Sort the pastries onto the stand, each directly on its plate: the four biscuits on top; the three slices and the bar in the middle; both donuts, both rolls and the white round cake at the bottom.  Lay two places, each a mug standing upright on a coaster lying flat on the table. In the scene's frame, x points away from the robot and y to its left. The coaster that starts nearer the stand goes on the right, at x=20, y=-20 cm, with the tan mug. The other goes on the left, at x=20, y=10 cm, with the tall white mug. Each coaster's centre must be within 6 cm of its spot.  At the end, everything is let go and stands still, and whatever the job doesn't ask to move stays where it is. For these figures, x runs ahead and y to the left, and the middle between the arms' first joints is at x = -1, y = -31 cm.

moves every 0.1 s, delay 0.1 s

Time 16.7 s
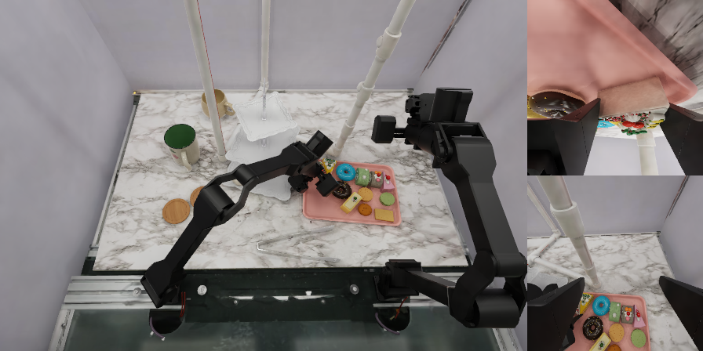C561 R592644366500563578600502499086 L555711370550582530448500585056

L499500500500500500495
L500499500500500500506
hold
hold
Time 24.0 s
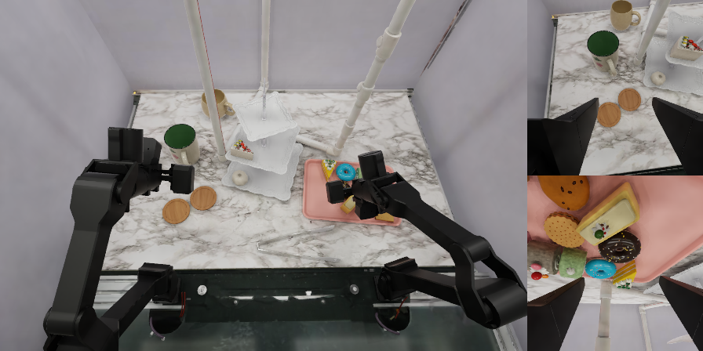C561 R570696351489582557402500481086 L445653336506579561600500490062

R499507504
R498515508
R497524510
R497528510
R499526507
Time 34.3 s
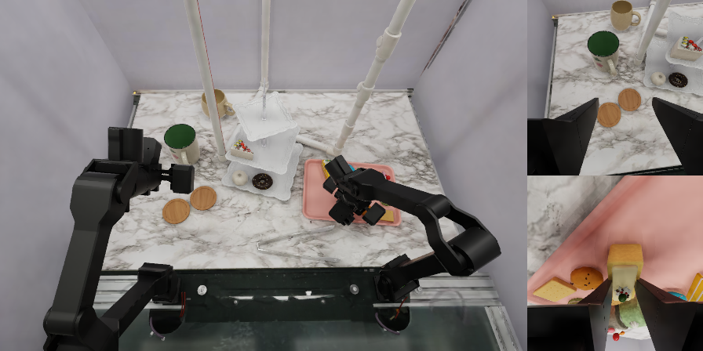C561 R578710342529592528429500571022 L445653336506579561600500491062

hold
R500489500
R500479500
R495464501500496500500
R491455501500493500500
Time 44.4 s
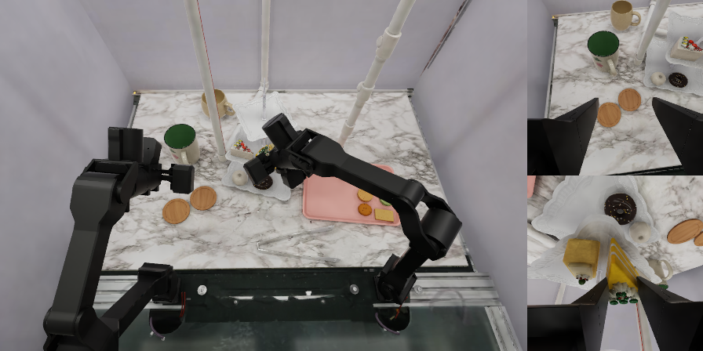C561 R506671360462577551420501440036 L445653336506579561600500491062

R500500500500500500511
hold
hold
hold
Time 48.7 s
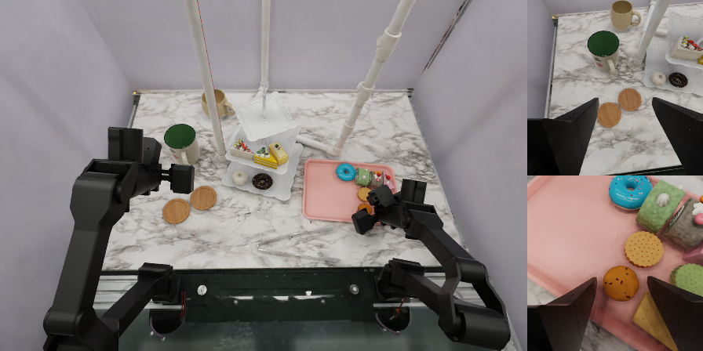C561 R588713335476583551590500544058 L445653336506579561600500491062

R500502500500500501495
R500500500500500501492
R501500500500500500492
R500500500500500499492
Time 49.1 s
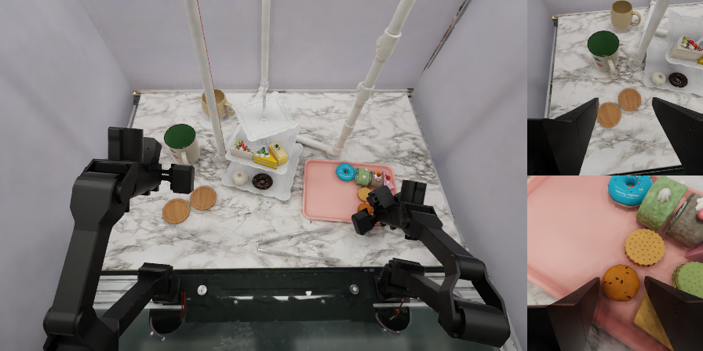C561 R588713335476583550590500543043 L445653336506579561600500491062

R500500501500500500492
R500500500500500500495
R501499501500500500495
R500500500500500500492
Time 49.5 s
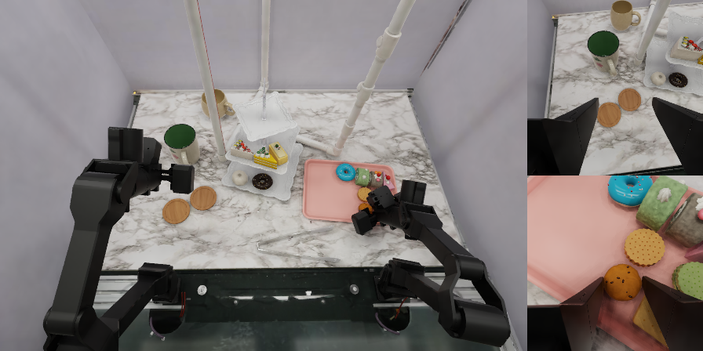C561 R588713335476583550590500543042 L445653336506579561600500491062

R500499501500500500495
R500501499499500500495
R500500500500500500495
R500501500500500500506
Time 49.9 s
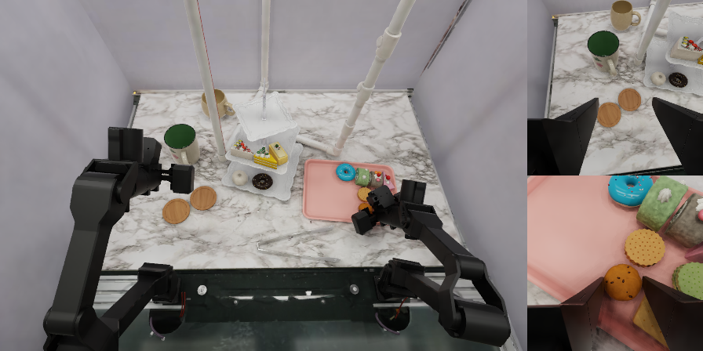C561 R588713335476583550590500543042 L445653336506579561600500491062

hold
hold
hold
R500489499
R500479499
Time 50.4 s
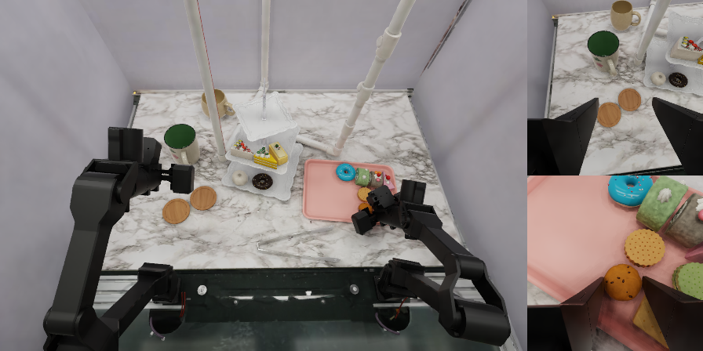C561 R588712336476583551590500543042 L445653336506579561600500491062

R495463501500498500500
R490452503501496500500
R475449506501492500500
R464452509501488499500
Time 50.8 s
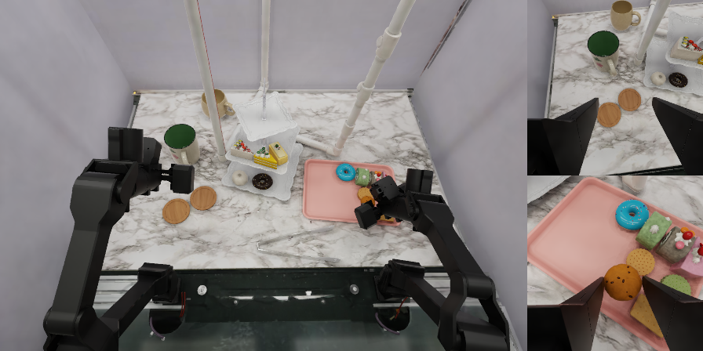C561 R583696337473583549587500549042 L445653336506579561600500491062

R454455512502486500500
R451456513502487500500
R450455513502488500500
R449455513502490501500
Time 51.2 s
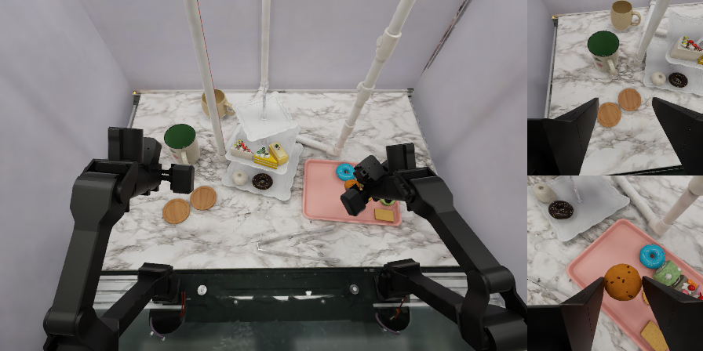C561 R564678342465582545577498564042 L445653336506579561600500491062

R450455513502492501500
R450455513501493501500
R451455513502495502500
R451456512502496503500
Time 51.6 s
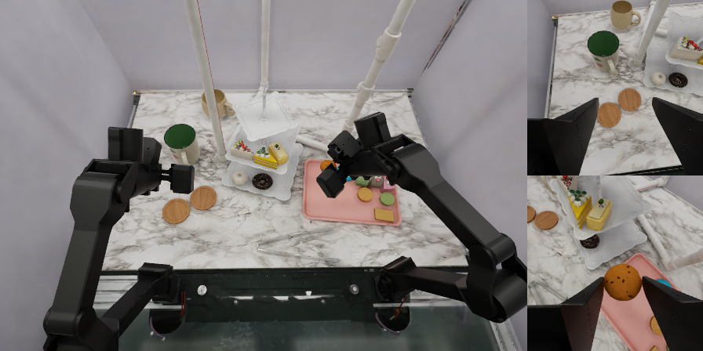C561 R544660347459581542569498572042 L445653336506579561600500491062

R451455513502498503500
R451455513502499503500
R453456513502500503500
R454458512501501503500
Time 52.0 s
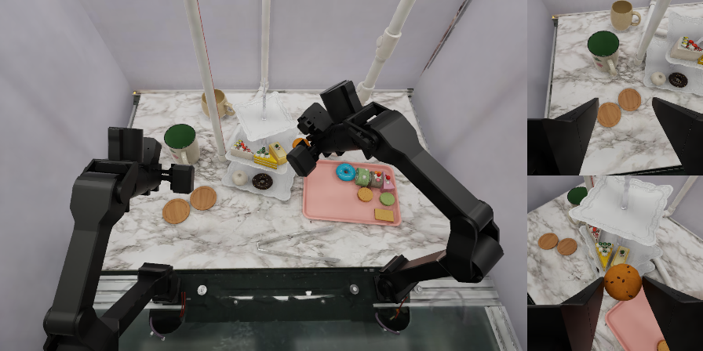C561 R524643352455578544568499573042 L445653336506579561600500491062

R461465511501502503500
R468472509501502503500
R474489510
R478501511501501502500
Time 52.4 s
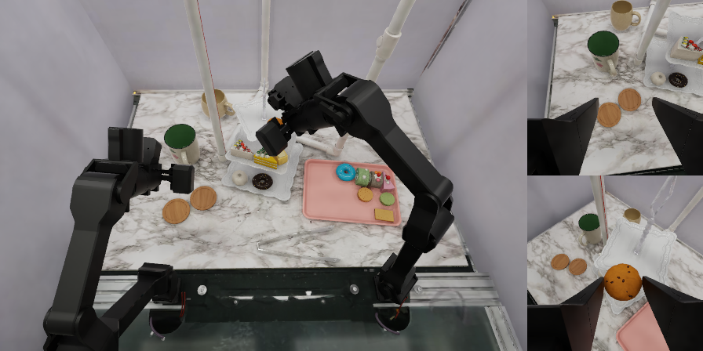C561 R510632356453576545569500572042 L445653336506579561600500491062

R483518512
R485526513
R488525510
R491520509
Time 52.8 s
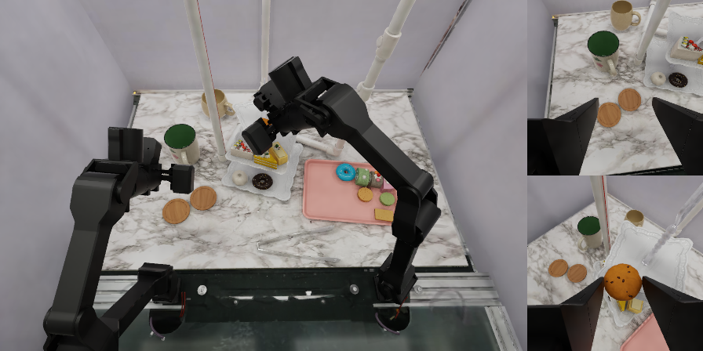C561 R504641361453576546570500571042 L445653336506579561600500491062

R494514506
R495511505
R498506503500500500514
R499502501500500500513
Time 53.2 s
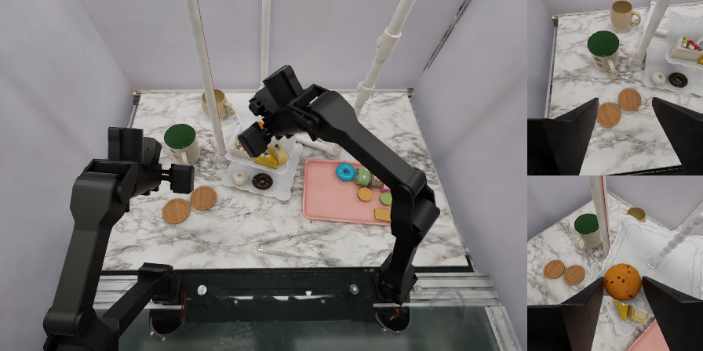C561 R502646363453576546570500571046 L445653336506579561600500491062

R500499501501500500508
hold
hold
hold
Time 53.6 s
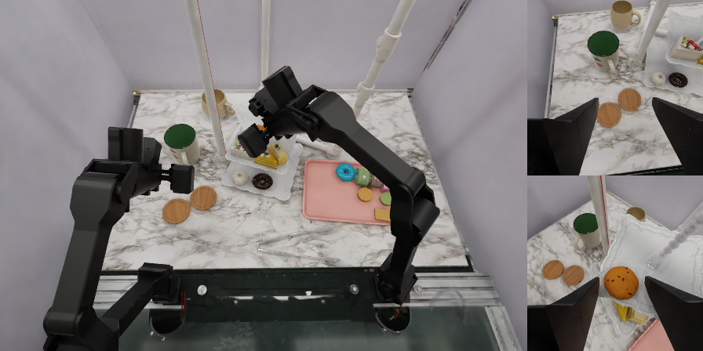C561 R502646363453575546570500571052 L445653336506579561600500491062

hold
R504491496
R507481492
R513471488499501501500
R516467486498502501500
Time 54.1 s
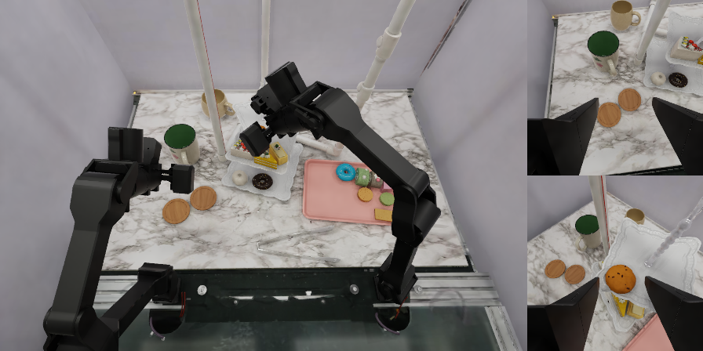C561 R505640361453575546570500571052 L445653336506579561600500491062

R521479488495507504500
R524493492492512506500
R528515497485521510507
R533529498480527512507
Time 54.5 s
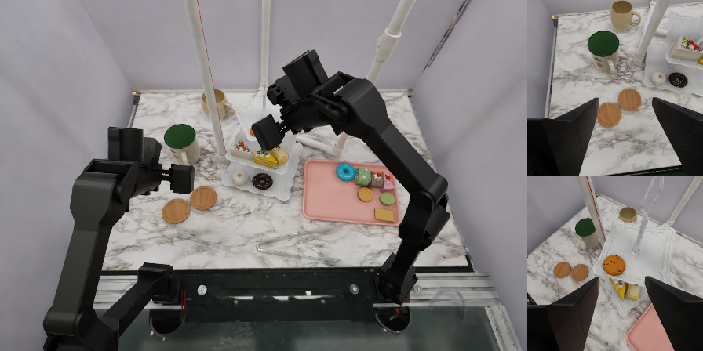C561 R514635357455577545580513558056 L445653336506579561600500491062

R541543500475536516508
R546548501474542518500
R547550501474546519508
R547548501474547519505
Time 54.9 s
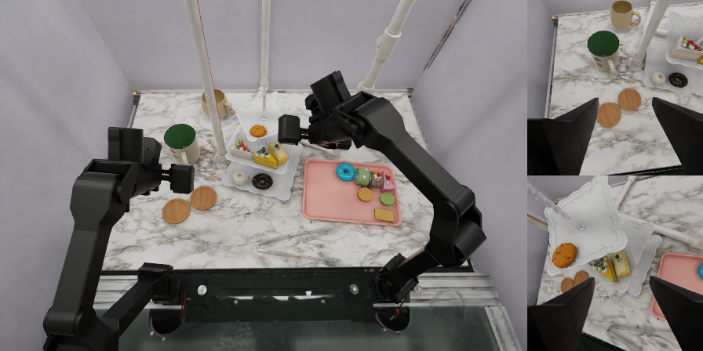C561 R534656356463583541588546487066 L445653336506579561600500491062

R546548501475548519508
R545547502477548519500
R543545504478548519506
R542542506478549519500
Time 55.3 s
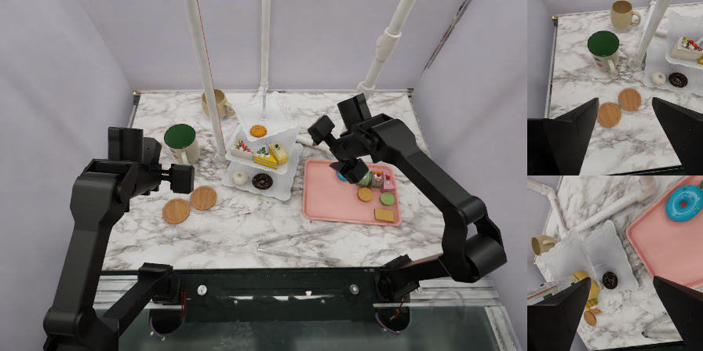C561 R550672357468587538551549430072 L445653336506579561600500491062

R539538509479550518500
R538536511479550518500
R536535514480549518500
R535533516481550518500
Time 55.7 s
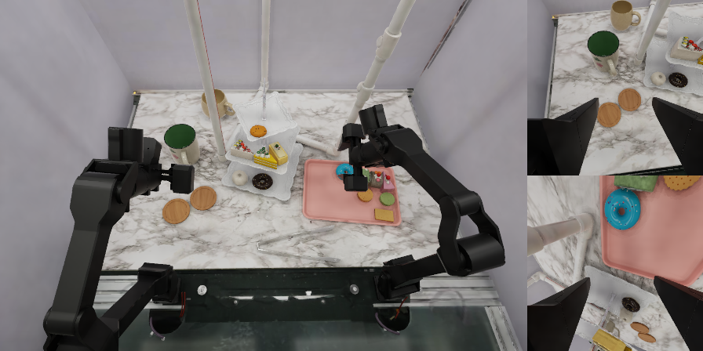C561 R565686362472590534480529406074 L445653336506579561600500491062

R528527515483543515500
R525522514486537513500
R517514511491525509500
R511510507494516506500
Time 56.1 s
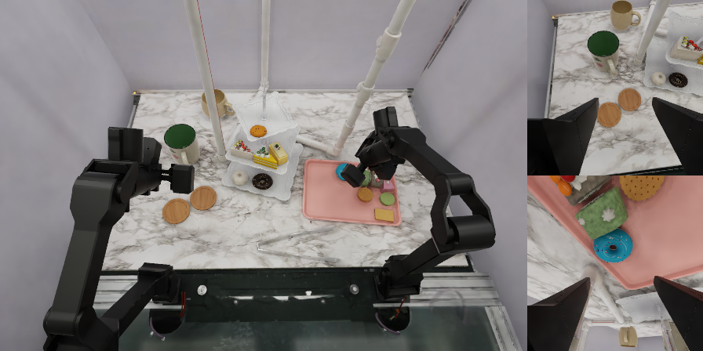C561 R575695367474592530431504428074 L445653336506579561600500491062

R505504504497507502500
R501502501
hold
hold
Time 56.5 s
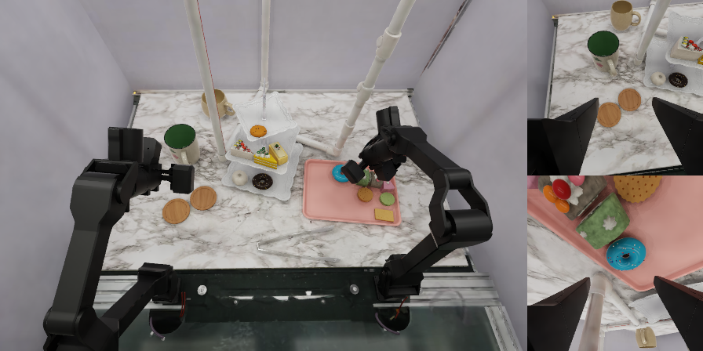C561 R576696368474592529427501432074 L445653336506579561600500491062

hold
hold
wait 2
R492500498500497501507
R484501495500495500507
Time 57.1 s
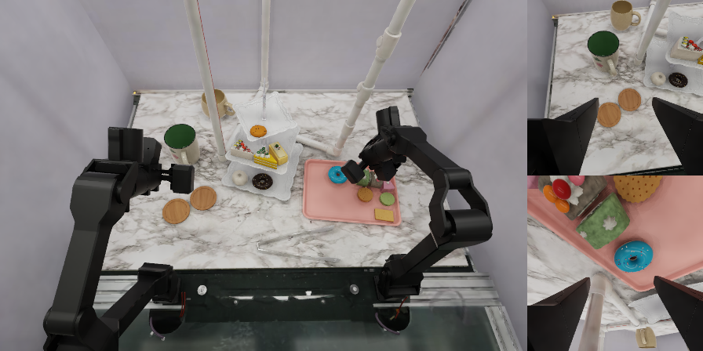C561 R575696368474592529428501431077 L445653336506579561600500491062

R480508496500494500506
R482514498500495500500
R489523502
R493529503
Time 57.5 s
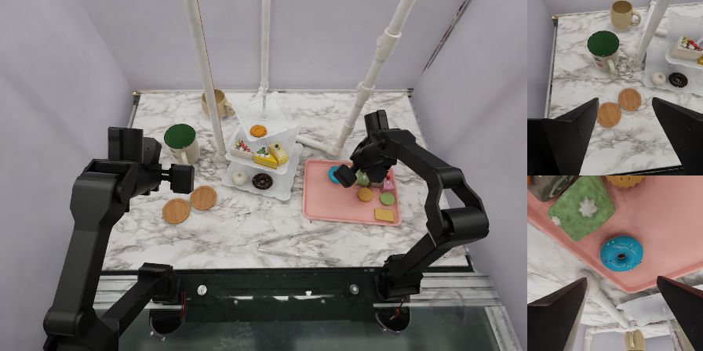C561 R568701367471592527433501426081 L445653336506579561600500491062

R496528503
R499524501
R499516500
R500511500
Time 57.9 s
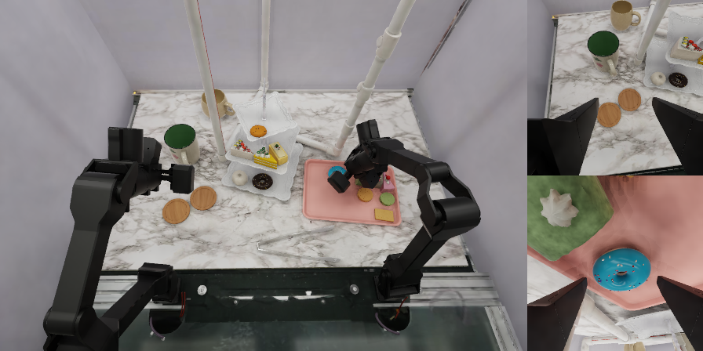C561 R568711368472592527433501426081 L445653336506579561600500491062

R500504500500500501495
R500503500500500500495
R500500500500500500492
R499500500500500500492
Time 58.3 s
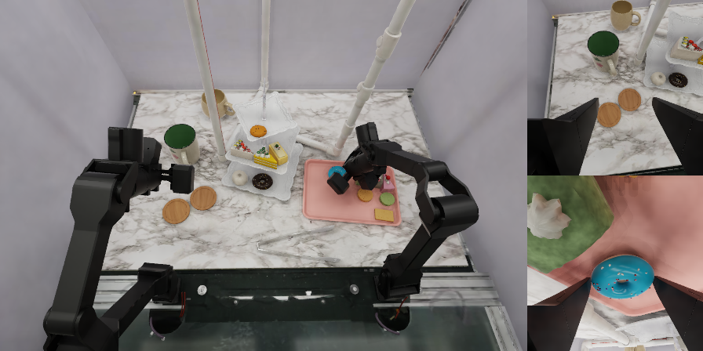C561 R568712368472592527433501426075 L445653336506579561600500491062

R499499500500500500492
R500499500500500500492
R500500500500500500495
R500500500500500500492
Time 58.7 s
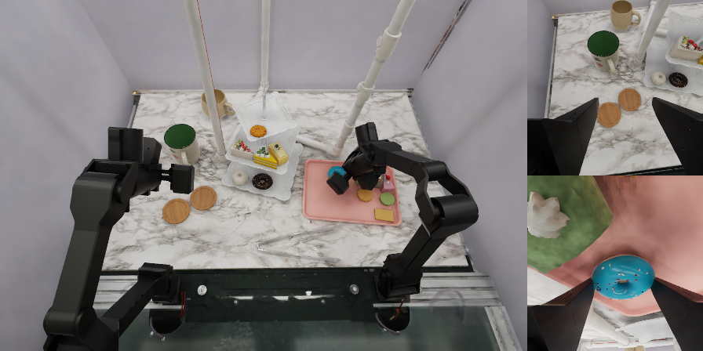C561 R568712368472592527433501426060 L445653336506579561600500491062

R500500500500500500492
R500501499500500500495
R500500500500500500492
R500500500500500500495
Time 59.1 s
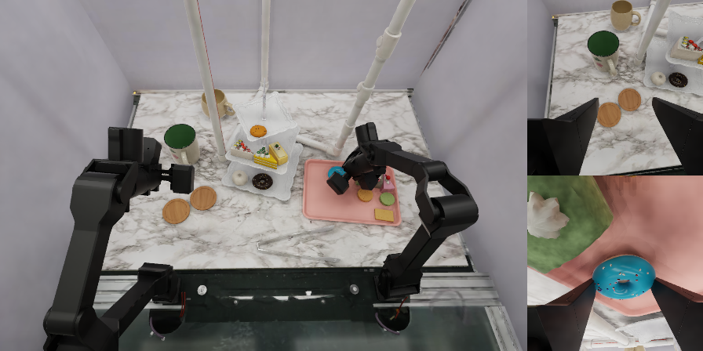C561 R568712368472592527433501426059 L445653336506579561600500491062

R500489500500500500495
R500478500500500500507
R495468498501500501500
R491465494502499502500
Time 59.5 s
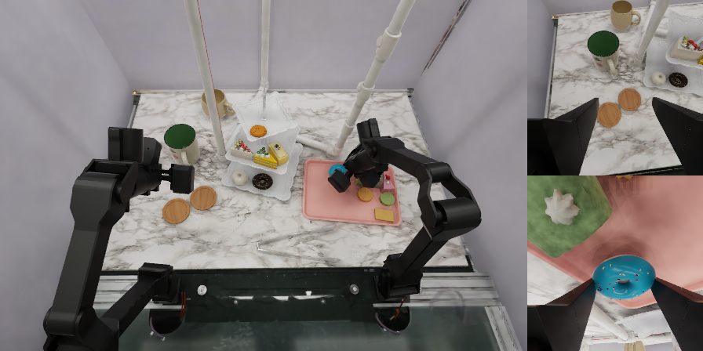C561 R567705367471592527433501426059 L445653336506579561600500491062

R480475488504497504500
R471487483506495506500
R457497483507492509500
R450498487507490510500
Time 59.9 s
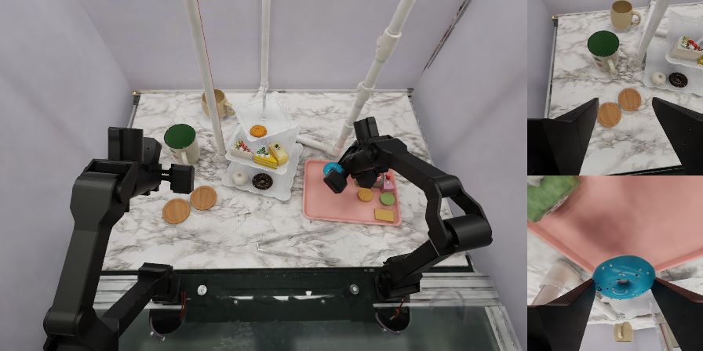C561 R556698362463587531438501422059 L445653336506579561600500491062

R446495500506488510500
R445490511506486509500
R451496518505489507500
R456505519503492505500
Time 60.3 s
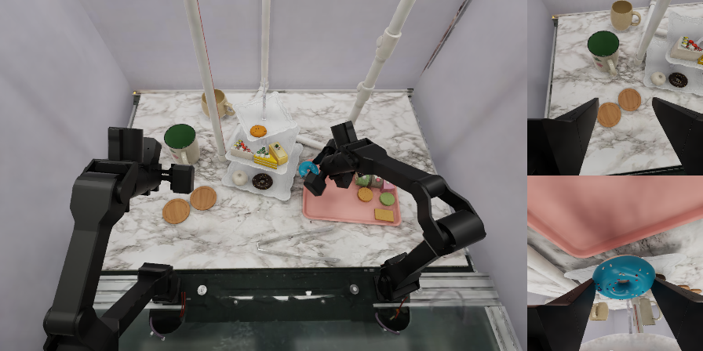C561 R535696364447579530452501412059 L445653336506579561600500491062

R466514516501497503500
R473518515
R479519511
R483515510
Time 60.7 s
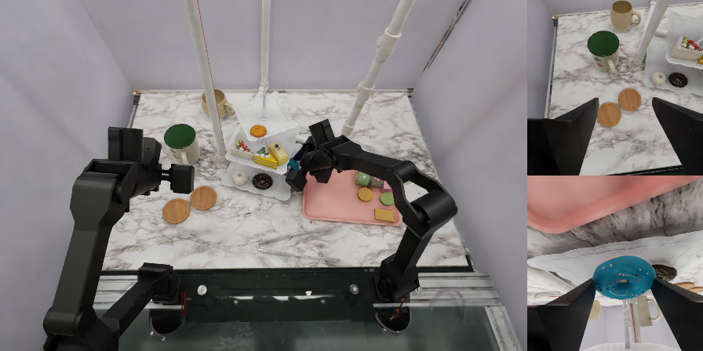C561 R523703370444578529454500411059 L445653336506579561600500491062

R487511507
R490508506
R495504503500500500520
R498501501501500500520
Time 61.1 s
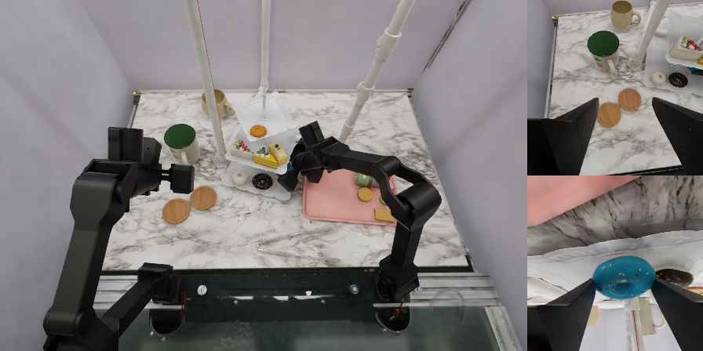C561 R519707372444578529454500411066 L445653336506579561600500491062

R500500500500500500511
hold
hold
hold
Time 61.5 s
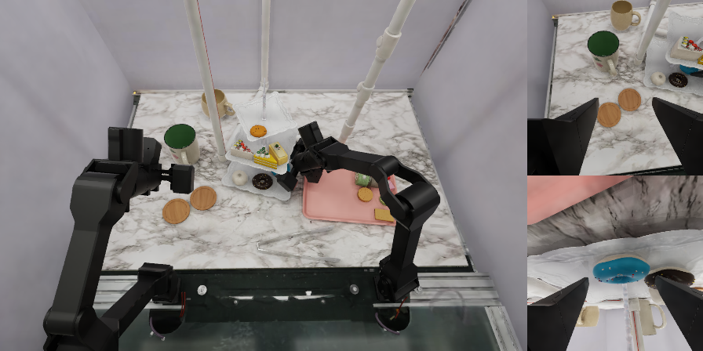C561 R519707372444578529454500411077 L445653336506579561600500491062

hold
R506493496
R514488493
R524480488500500499500
R530475485
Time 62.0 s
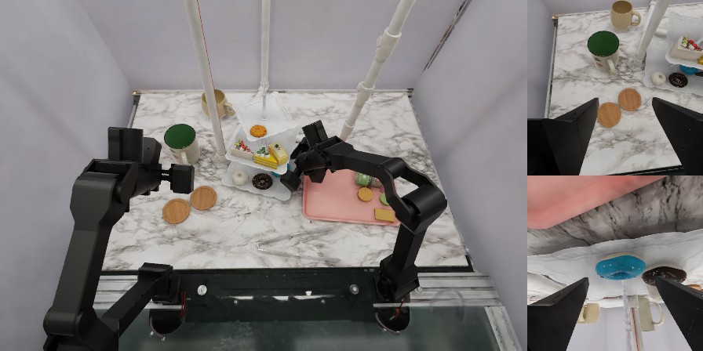C561 R524702369444578530454500411077 L445653336506579561600500491062

R541477485502499497500
R550482487503499494500
R560493489504500489500
R566500492504500487500
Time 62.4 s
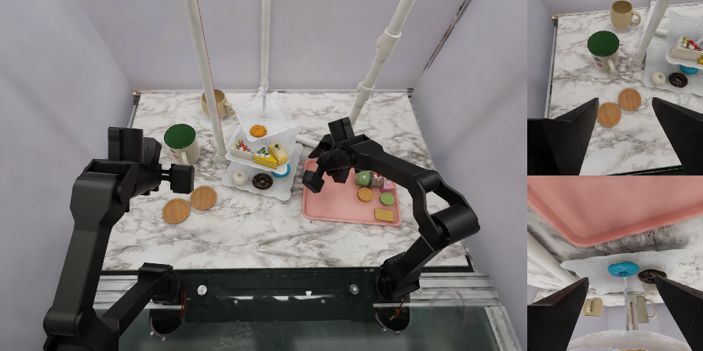C561 R543695364450580531455507411077 L445653336506579561600500491062

R569503493502499485500
R569502493500498485500
R569500494496495485495
R569499495493492485495
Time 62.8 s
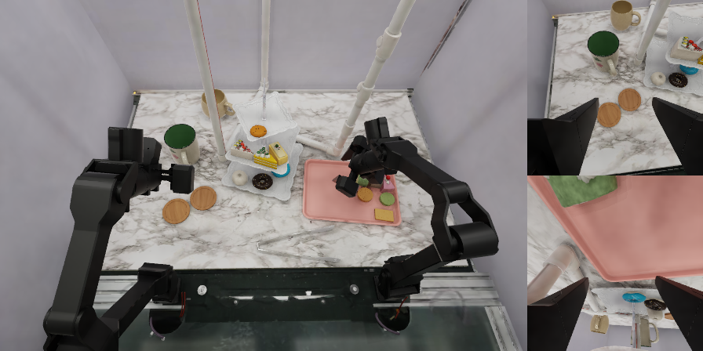C561 R571696362466589530460516410076 L445653336506579561600500491062

R561498496491489488500
R554497498489487491500
R542497499490488495500
R534498498491489497500
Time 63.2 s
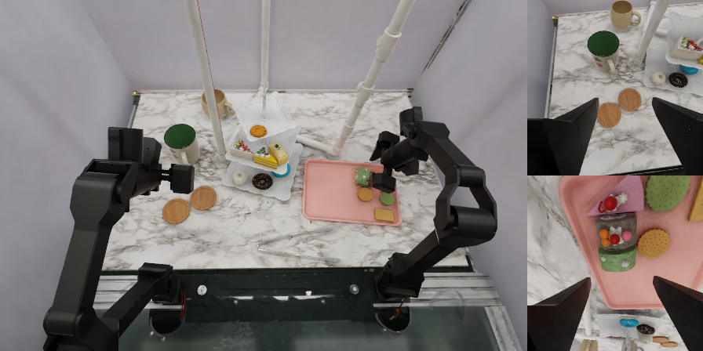C561 R593695361474596513478507403072 L445653336506579561600500491062

R522499499494493498500
R515498499496495499500
R507499500
R503500500
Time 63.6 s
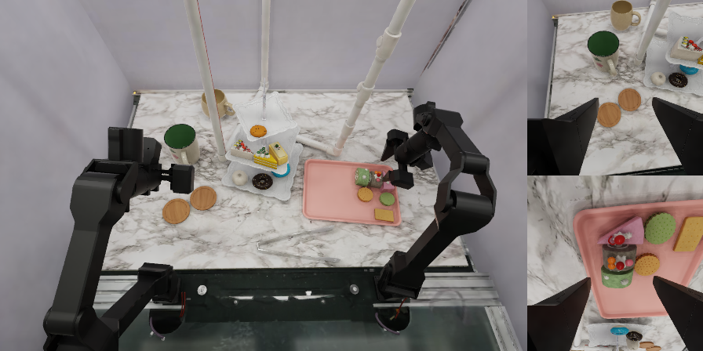C561 R599694361474597504485501401072 L445653336506579561600500491062

hold
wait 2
R499508501
R497516501
R496526500
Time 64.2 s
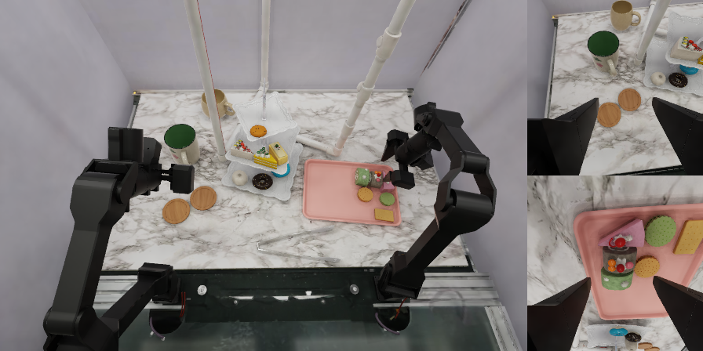C561 R599697361474597505486501401072 L445653336506579561600500491062

R496530500
R498527500
R500523500
R500516500
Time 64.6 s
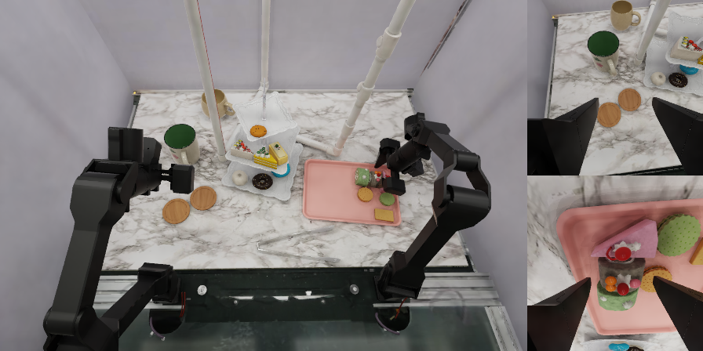C561 R598707361474597505486501401072 L445653336506579561600500491062

R500511500
R500504500500500501495
R500502499499500501495
R500500500500500500492
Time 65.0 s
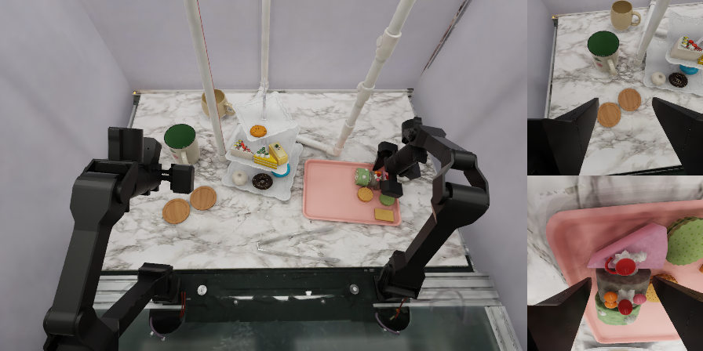C561 R598710361474596504485500401063 L445653336506579561600500491062

R500500500500500500492
R500500500500500500492
R500500500500500500492
R500500499500500500492
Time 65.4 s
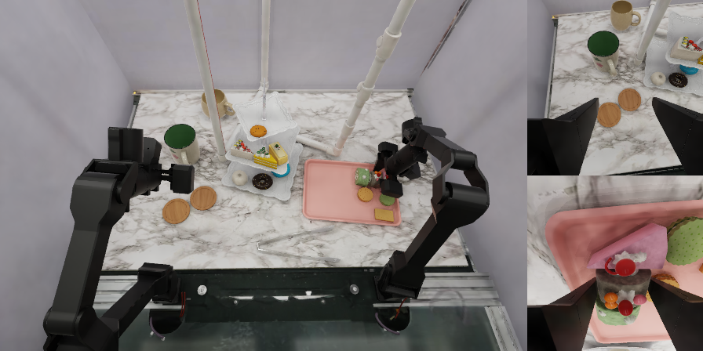C561 R598710361474596504485500401053 L445653336506579561600500491062

R500500500500500500492
R500500500500500500492
R500500500500500500495
R499500500500499500492
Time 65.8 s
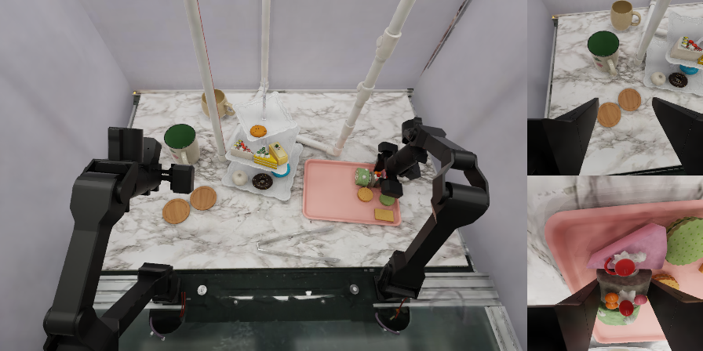C561 R598710361474596504485500401045 L445653336506579561600500491062

R500500500500500500495
R500500500500500500495
R500500500500500500506
R500489500
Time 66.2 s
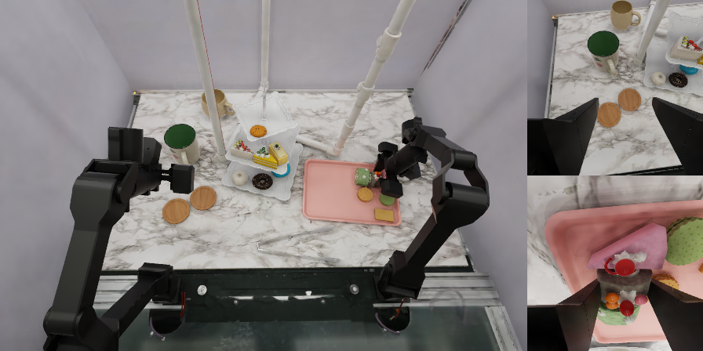C561 R598710361474596504485500401045 L445653336506579561600500491062

R499479499
R495468498
R490463497501502499500
R477471494502505499500
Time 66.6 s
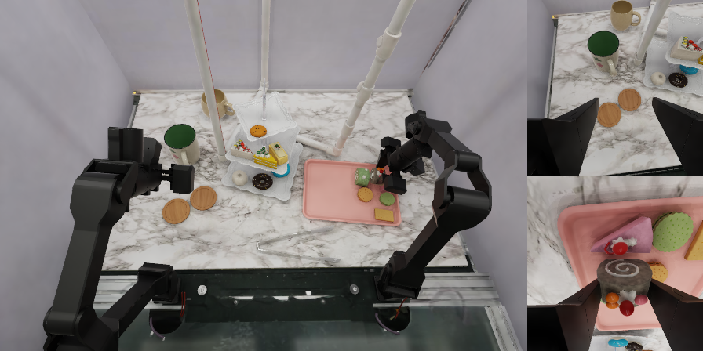C561 R595698360475597505484501401045 L445653336506579561600500491062

R466482491502506500500
R450492487503508502500
R440496485504509502500
R434496484504510504500
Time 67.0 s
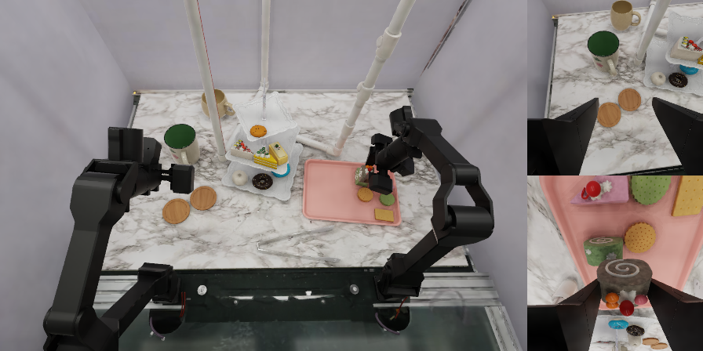C561 R574694355474596512473505404045 L445653336506579561600500491062

R432496483503509506500
R432495483503509508500
R433496483502509509500
R438496485501508510500
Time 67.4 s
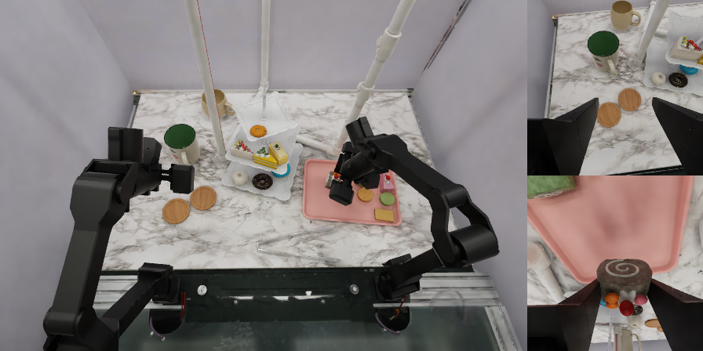C561 R550693349468593519462506408045 L445653336506579561600500491062

R444496486500508510500
R453503494500506508500
R459510500500504506500
R468518507500502503500
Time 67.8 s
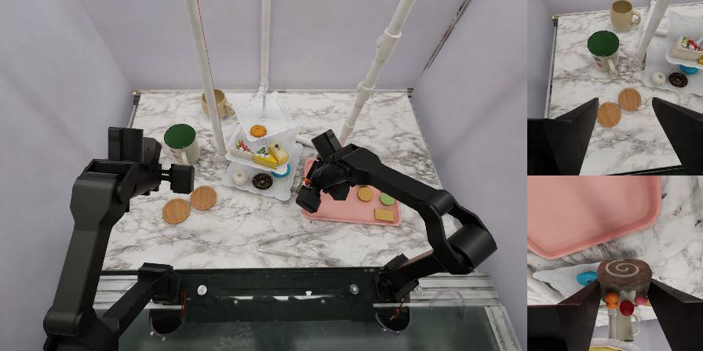C561 R530694346460589522454501411045 L445653336506579560600500491062

R473521511
R479518512
R483515509
R488511507
